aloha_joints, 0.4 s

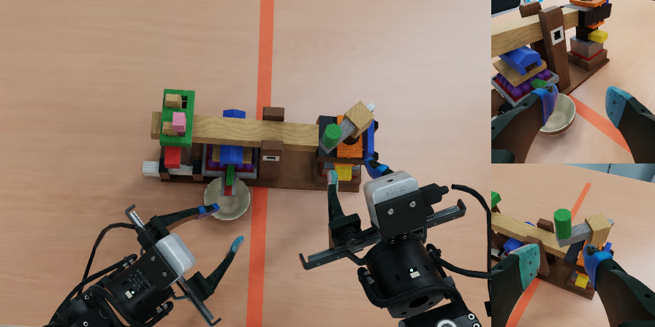R joints -28 42 -26 125 23 -20 -6, 243 -101 226, 88 33 -35, 35 -94 0, 34. L joints 12 -27 37 69 0 -9 -40, 210 35 98, 65 -75 -16, -76 -64 -10, 40. Camera 44 4 914, 29 1 -96, 3 -100 0
[0.203, -0.480, 0.648, 1.207, -0.004, -0.156, -0.693, 0.43, -0.495, 0.731, -0.447, 2.174, 0.396, -0.347, -0.109, 0.36]

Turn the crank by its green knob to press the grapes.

[0.207, -0.482, 0.646, 1.215, -0.006, -0.156, -0.693, 0.43, -0.574, 0.769, -0.418, 2.220, 0.406, -0.365, -0.075, 0.38]
